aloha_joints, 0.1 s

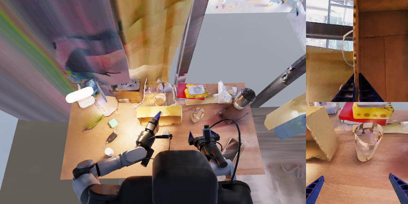R joints 23 -11 7 -135 -12 49 -93, 346 -217 125, 81 12 -57, 14 -99 -1, 103. L joints -29 36 -67 -97 -64 40 66, 453 5 145, 85 -50 -18, -23 -3 -97, 7. Camera 67 40 1239, 39 1 -92, -2 -100 -2
[-0.508, 0.628, -1.164, -1.688, -1.125, 0.693, 1.146, 0.07, 0.410, -0.193, 0.120, -2.353, -0.210, 0.849, -1.628, 1.00]

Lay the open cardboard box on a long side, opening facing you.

[-0.510, 0.609, -1.172, -1.635, -1.180, 0.679, 1.104, 0.00, 0.410, -0.193, 0.120, -2.353, -0.210, 0.849, -1.628, 1.00]
